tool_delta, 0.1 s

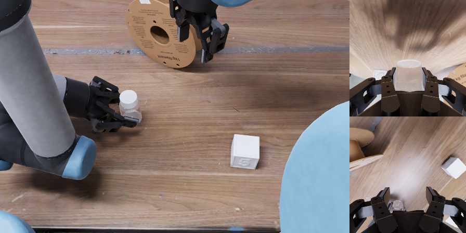R 37 506 508, -1 100 0, 59 1 -80, 62. L -102 664 462, 81 57 13, -16 1 99, 42. Camera 722, 0 83 56, 100 0 0

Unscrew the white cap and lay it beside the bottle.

R414466546499500509500 L500500500500500500460
